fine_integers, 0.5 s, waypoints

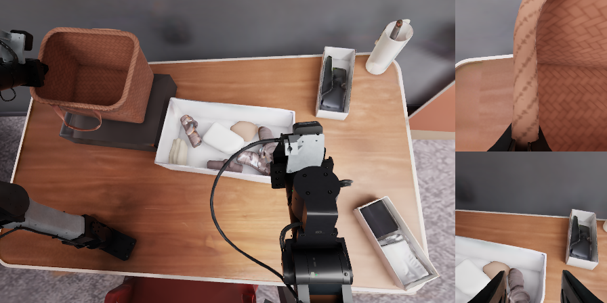R 390 -133 352, 82 39 -42, 44 -90 2, 41. L 385 584 260, 59 28 -75, 29 -95 -13, 8. Camera 214 -144 868, 20 22 -95, 38 -91 -13
39031,-13302,35200,-24061,-5667,-15466,4083,38454,58410,26046,-27284,-3455,-9788,775

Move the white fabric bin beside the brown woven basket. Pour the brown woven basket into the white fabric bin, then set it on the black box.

38942,-15400,37097,-23831,-4654,-16317,4114,37385,57238,24087,-28131,-3535,-9114,0
